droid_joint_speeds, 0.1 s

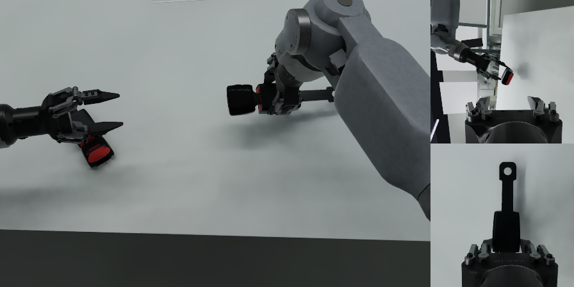R joints -24 63 -16 74 152 11 66, 616 -101 68, 30 37 -88, -92 -15 -37, 51. L joints 5 -36 78 -63 42 -40 -45, 549 153 127, 30 -93 -23, -10 20 -97, 71. Camera -4 -204 862, 54 20 -82, 10 -98 -17

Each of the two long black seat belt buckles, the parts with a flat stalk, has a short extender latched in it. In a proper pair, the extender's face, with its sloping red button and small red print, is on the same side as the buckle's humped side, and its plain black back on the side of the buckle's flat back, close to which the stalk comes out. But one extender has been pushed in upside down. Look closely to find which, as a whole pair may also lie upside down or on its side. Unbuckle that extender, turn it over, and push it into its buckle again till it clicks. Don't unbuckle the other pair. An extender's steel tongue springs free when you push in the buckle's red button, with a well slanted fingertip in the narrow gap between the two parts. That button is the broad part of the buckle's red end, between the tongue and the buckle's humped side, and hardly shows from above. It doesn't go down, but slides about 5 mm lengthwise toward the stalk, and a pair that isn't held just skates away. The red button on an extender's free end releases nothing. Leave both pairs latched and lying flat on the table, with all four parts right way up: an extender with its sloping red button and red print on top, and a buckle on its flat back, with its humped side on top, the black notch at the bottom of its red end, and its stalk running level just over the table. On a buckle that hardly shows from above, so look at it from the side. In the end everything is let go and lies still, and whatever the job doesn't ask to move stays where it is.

[-0.68, -0.16, 0.29, 0.37, -0.05, -1.09, -0.99, 0.90, 0.20, -0.22, -0.02, 0.30, 0.21, 0.03, -0.53, 0.30]
